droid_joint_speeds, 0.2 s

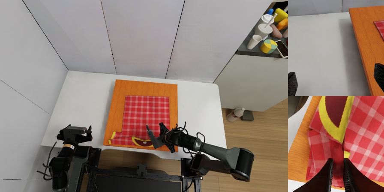R joints 65 68 -39 -13 53 -46, 123 -122 177, 21 14 -97, 84 48 25, 12. L joints 0 -2 -28 3 65 0, 106 326 266, 84 7 -54, 6 -100 -5, 100. Camera -104 -17 1090, 47 3 -88, 10 -99 2

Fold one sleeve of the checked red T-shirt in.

[-0.01, 0.00, 0.01, 0.01, -0.01, -0.01, 0.60, 0.00, 0.00, 0.00, 0.00, 0.00, 0.00, 0.00]
